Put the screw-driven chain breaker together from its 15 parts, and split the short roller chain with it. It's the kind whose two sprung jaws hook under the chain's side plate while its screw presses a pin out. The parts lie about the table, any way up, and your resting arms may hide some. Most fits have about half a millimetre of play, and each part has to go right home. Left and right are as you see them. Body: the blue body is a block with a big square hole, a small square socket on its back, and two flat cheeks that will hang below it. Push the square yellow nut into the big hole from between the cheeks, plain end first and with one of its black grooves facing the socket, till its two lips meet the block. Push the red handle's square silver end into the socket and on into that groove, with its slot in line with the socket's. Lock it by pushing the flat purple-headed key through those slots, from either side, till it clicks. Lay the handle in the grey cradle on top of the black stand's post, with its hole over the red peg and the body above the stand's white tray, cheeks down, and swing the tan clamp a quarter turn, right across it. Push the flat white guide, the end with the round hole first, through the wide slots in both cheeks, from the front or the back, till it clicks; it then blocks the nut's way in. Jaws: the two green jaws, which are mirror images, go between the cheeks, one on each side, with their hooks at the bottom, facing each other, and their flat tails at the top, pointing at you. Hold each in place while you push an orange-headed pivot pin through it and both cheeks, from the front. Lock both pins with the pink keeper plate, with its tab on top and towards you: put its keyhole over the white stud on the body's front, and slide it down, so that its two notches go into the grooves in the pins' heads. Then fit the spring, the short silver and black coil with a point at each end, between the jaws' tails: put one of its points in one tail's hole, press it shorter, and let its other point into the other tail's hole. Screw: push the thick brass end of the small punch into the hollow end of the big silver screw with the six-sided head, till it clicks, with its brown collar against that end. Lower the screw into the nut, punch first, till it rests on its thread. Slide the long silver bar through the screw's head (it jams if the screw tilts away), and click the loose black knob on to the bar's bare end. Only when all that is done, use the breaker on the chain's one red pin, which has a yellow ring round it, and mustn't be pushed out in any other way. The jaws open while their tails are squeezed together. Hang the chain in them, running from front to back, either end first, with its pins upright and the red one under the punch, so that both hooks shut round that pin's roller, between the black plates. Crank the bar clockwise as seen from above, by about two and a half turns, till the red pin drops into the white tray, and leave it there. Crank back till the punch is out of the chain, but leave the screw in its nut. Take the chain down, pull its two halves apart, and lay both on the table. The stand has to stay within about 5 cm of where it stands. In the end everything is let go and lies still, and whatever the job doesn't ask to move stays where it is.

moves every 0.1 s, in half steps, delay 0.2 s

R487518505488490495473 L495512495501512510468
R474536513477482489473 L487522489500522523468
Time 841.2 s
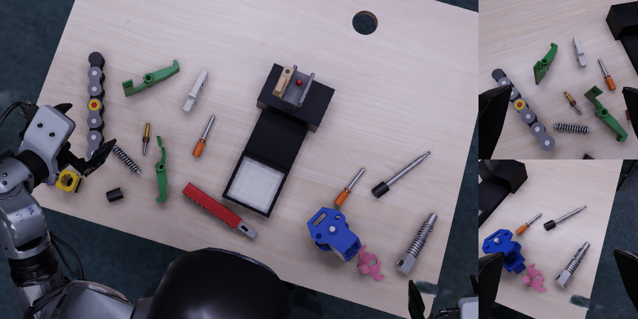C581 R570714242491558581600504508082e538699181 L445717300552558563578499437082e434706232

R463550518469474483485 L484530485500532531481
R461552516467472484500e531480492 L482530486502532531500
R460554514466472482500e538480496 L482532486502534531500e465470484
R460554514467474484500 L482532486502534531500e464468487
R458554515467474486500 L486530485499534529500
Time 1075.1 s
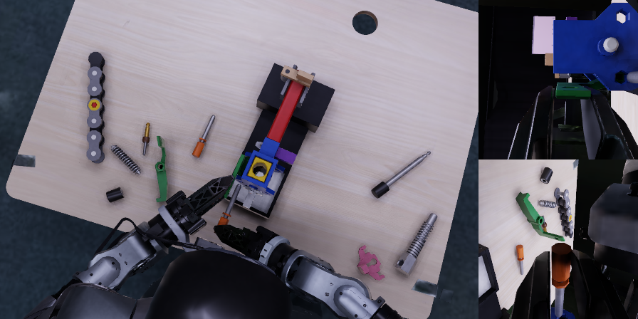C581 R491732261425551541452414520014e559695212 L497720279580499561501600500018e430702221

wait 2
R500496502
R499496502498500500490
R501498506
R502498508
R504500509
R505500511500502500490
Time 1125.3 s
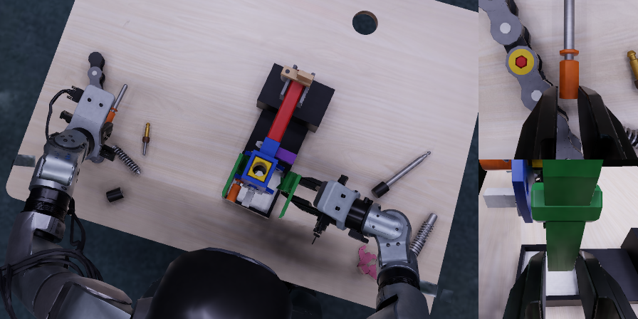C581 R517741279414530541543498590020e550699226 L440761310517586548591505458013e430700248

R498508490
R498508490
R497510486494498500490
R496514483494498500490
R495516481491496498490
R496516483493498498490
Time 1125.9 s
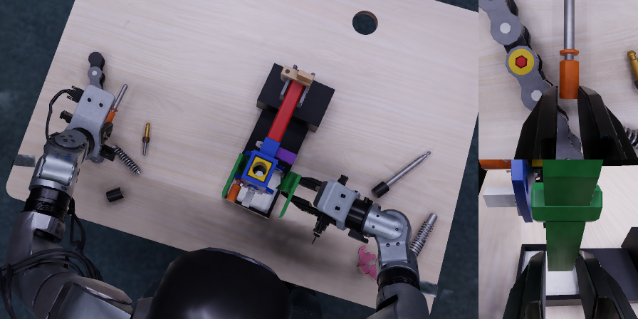C581 R517741279414530541543499590020e550699226 L440761310517586548591505458013e430700248

R498514484493498498490
R497512486
R499512488
R499512488
R499510488
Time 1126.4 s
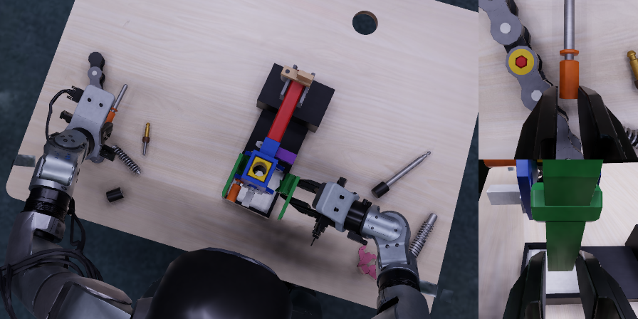C581 R517742278414531541543500590020e551699225 L440761310517586548591505458013e430700248

R497508488
R495508489
R497510488
R499512486
R499512486
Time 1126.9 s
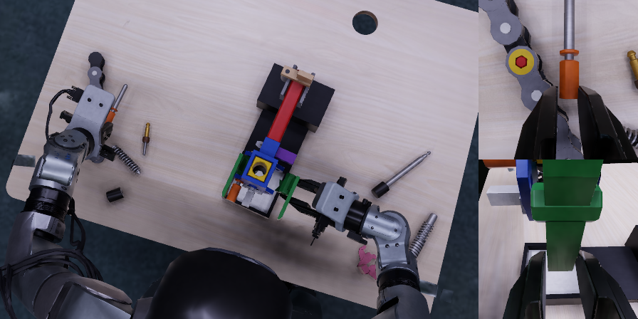C581 R517742278414531541543500590020e551699225 L440761310517586548591505458013e430700248

R499512486
R499512486
R499512488
R499512488
R499508490
R498506492
R498506492
R498508492
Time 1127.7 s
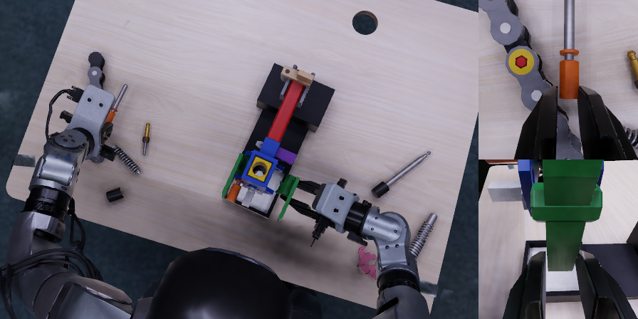C581 R517742278414531540543500590020e551699225 L440761310517586548591505458013e430700248

R498506492
R498506492
R498506492
R499506494
R498506492
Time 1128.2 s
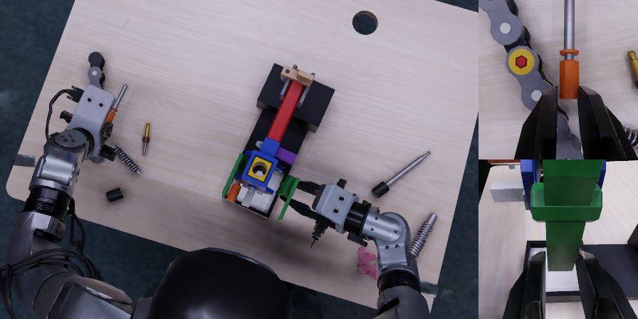C581 R517742277414531540542500591020e551699225 L440761310517586548591505458013e430700248

R498506492
R498506492
R499506494
R498508492
R498508492 L493484481502502500490
R498508492 L489468464504504499490
R499506494 L491450449507506494490
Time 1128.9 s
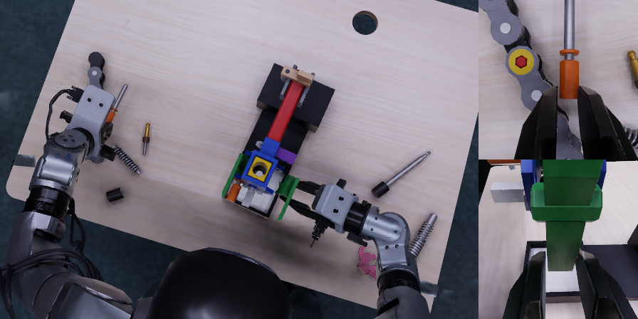C581 R517742277414531540542500591020e551699225 L439761309517586548591506458013e429699247

R499506494 L501440448510508489490
R498506492 L525440452515512484490
R499506494 L549446457516514482490
R499506494 L554456470516512482490
R499506494 L561472472512510483490
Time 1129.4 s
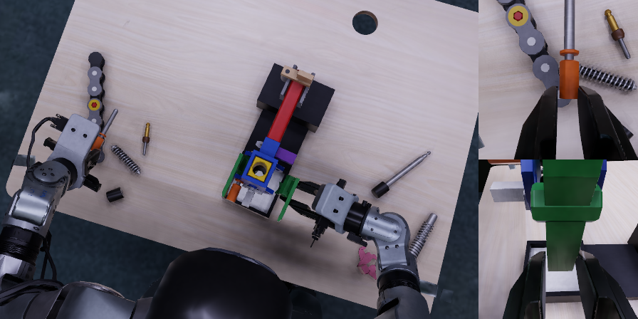C581 R517742277414531540542500591020e551699225 L438752296523584549588504453013e422695233

R499506494 L569484472510510481490
R499506494 L580494465507510478490
R499506494 L557498473504508484490
R499506494 L557502471500506485490
R499504494 L562508466498506484490
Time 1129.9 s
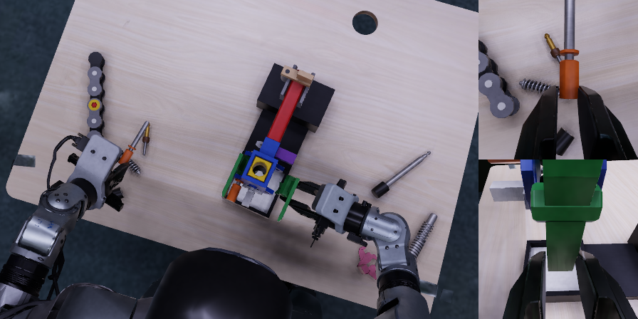C581 R517742277414532540543501590020e551699225 L452747289538575553584496446013e422695225

R499504494 L577514456497508480490
R499504494 L554510470499506486490e523518478
R499504494 L555512465496504484490e525518477
R499504494 L562514460494504483490
R499504494 L575516452493506479490
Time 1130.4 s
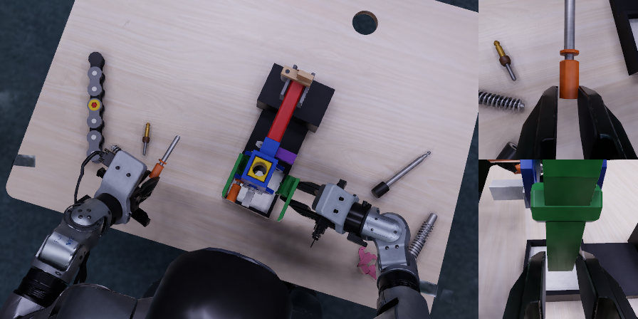C581 R517743277414532540543501590020e551699225 L464749284548570552581486443013e426698221

R499504494 L557510463494506485490
R499504494 L553510458490504486490
R499504494 L560514450485502483490
R499504496 L574514440484502477490
L557508455489502482490
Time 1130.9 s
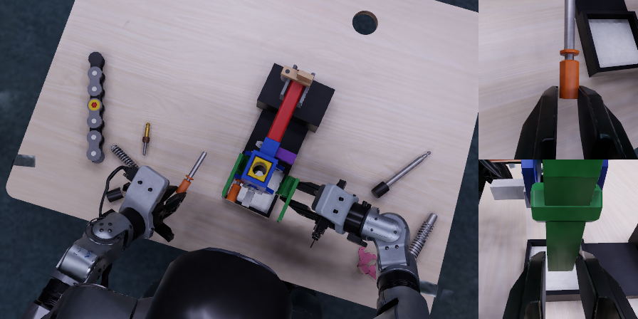C581 R517743277414532540543501591020e551699225 L476751277558566548577474442013e431701218

L553506449485502483490
L558504444481500480490
L561502441478500479490
L562492435472500478490
L562482429467500475490
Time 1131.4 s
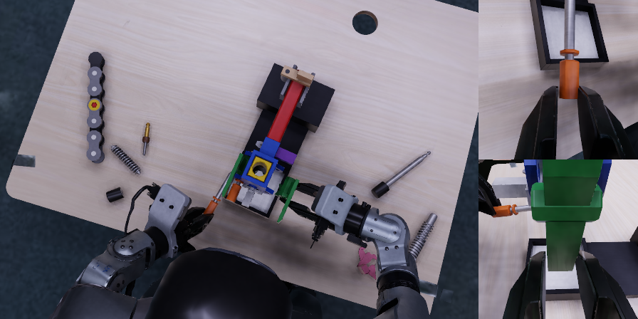C581 R517743277414532540542501591020e551699225 L487752268566562542573460445013e435702214

L553478439472500478490
L548460446468500479490
L548442446464498478490e527498475
L543424458464498478490e530504480
L530418478471500483490
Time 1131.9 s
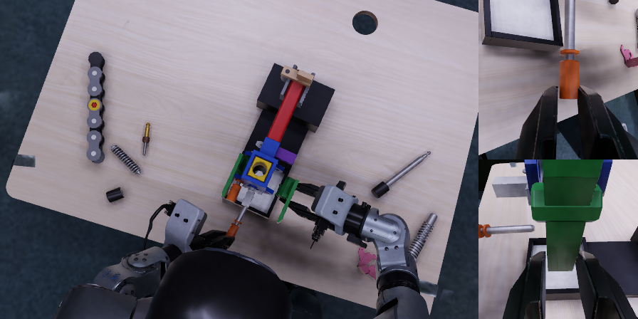C581 R517743277414532540542501591020e550699225 L496748258573561531568441456013e438703211

L518426491479504489490
L517432494483504488490
L514450490487504491490
L514460488489502490490
L512474489494502493490e495502505
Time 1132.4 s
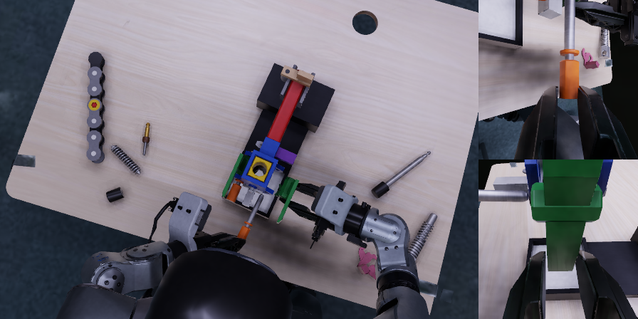C581 R517743277414532540542501591020e550699225 L500734257576560523565430468013e444705211

L513484486496504493490e488498503
L512488489496504493490
L516488490496502491490
L514492488496502493490
L512494489497502495490
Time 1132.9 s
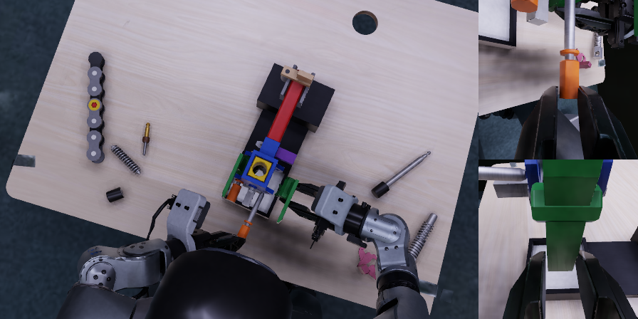C581 R517743277414532540542501591020e550699225 L500731257577560522564429470013e444706213

L512494489497502495490
L512494489497502495490
L512494489497502495490
L512494489497502495490
L512494489497502495490
L512494489497502495490
L512494489497502495490
L510494491
L507494494
L505496497
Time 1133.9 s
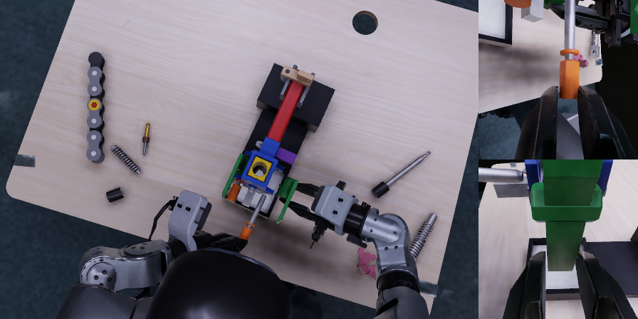C581 R517743277414532540542501591020e550699225 L501731256578559521563428470013e444706212

L503496497
L503498497
L503496497
L503498497
L503498497
L501498498
L502498500
hold
R496494507505498503490
R491488515509496504490
R497488513509500504490
R504492509
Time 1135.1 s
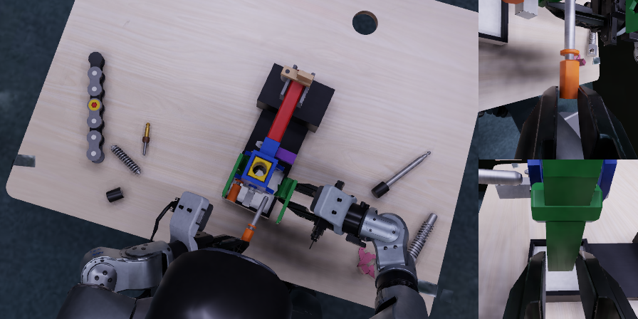C581 R516743277413531538541501591020e550699225 L501730255578559520562427471013e445706212

R505496505
R505498503
R503496503
R501496504
R501496504
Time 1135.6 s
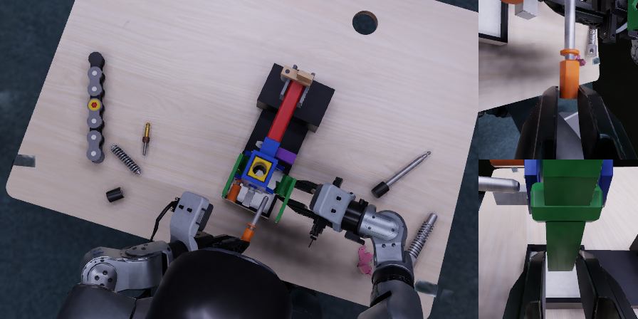C581 R515742278413529539540498591020e548700227 L501730255578559520562427471013e445706212

R503496503
R501496504
hold
hold
R502498501
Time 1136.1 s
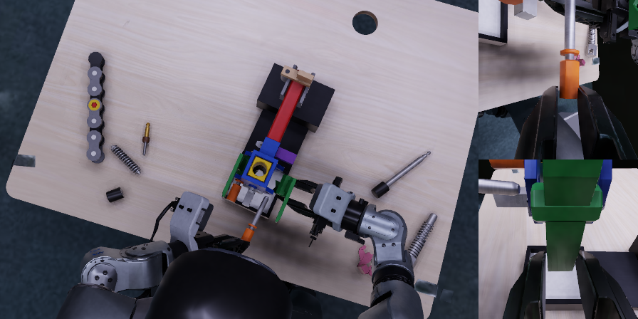C581 R515742278413529539540498592020e548700227 L501730255578559520562427471013e445706212

R502498501
hold
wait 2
R502502501
hold
R497500505
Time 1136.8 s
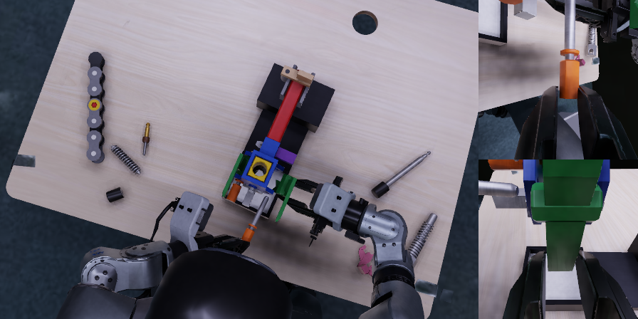C581 R515742278413528539541498591020e548700227 L501730255578559520562427471013e445706212

R494496508
R487496507
R487500505
R488498503
R494500501
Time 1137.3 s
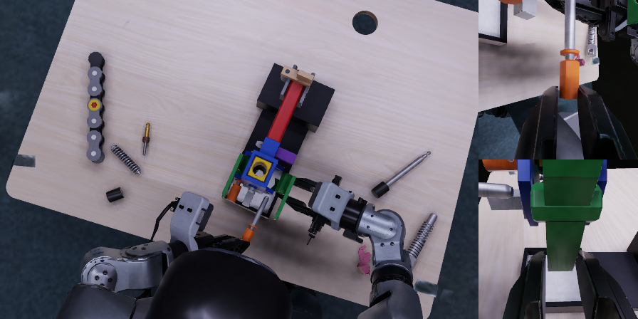C581 R515742279413528541542499591020e548700227 L501730255578559520562427471013e445706212

R496498501
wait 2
R495500503
R491498504
R493500504
R489498505
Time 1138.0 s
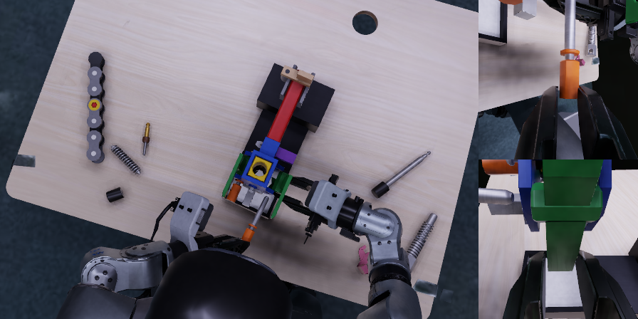C581 R514742279413528540541498591020e548700227 L501730255578558520562427471013e445706212

R489500505
R491500504
R489498505
R487498507
R487498505
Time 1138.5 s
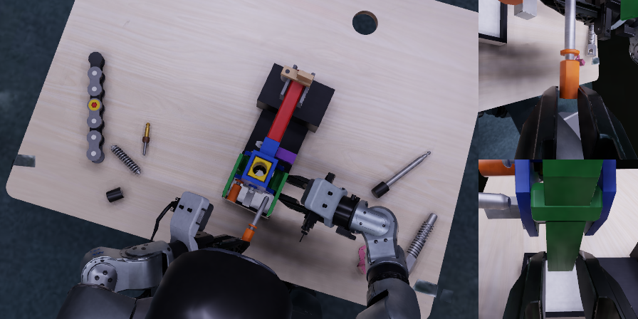C581 R512742280413529540542499591020e548700227 L501730255578558520562427471013e445706212

R491498504
R497498503
hold
hold
R499498502
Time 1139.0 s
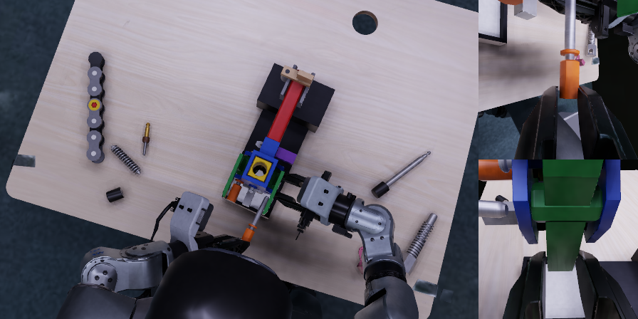C581 R511742281413529540541499591020e547700228 L501730255578558520562427471013e445706212

R497498503
hold
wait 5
L503502503508494500490
L504504507517490502490
L500506508516490504490
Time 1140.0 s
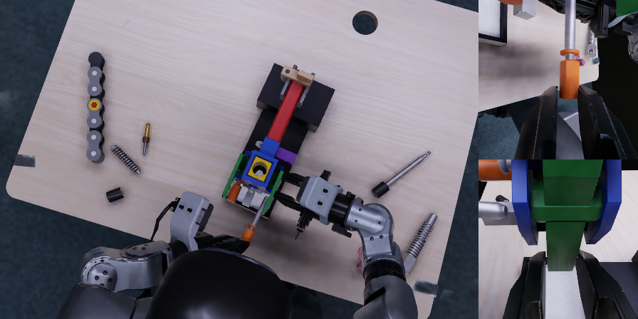C581 R511742281413529540541498591020e547700228 L502730255579558521561427470013e445706212

L500502508509496504490
L501500504
L499502502
hold
hold
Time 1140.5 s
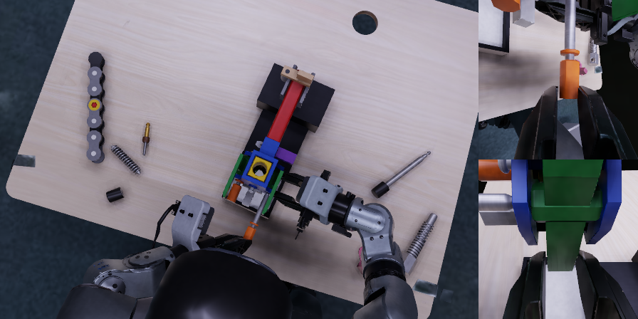C581 R511742281413529540541498591020e547700228 L502730256577557528563429468013e445705209

L498504500
L497506503500498502490
L497506503
L497506505
L501504504
L501504506
L502504508e490504511
L502502510e489504513
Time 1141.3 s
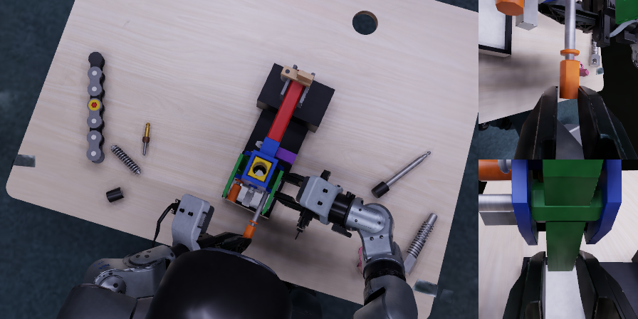C581 R511742281413529540541498591020e547700228 L502731257577557528564430468013e445705209

L505500513
L508500515
L505500511
L503500505
hold
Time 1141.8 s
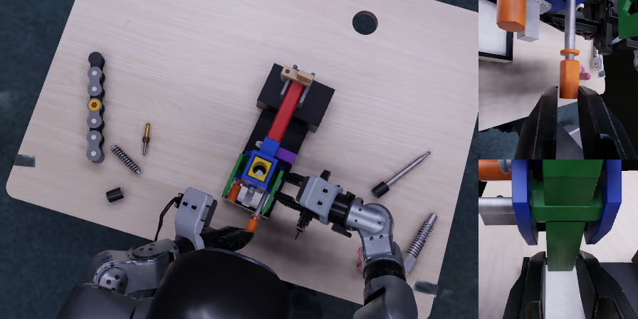C581 R511742281413529540541498591020e547700228 L503731259577558528564430468013e445706212

L500500500
hold
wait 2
L501498506
L503496512501496498490
L503496514
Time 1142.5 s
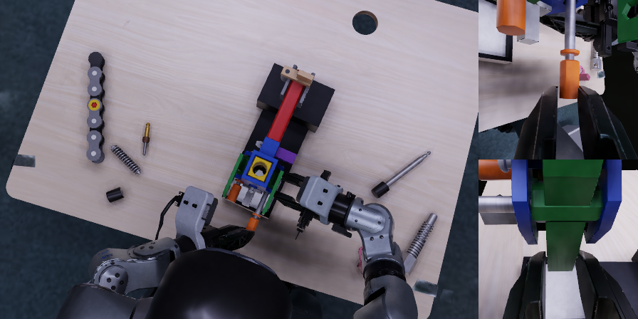C581 R511742281413529540541498591020e547700228 L503731260577558528564430468013e445707213

L506496517
L507496521
L507498519
L507498519
L507498519
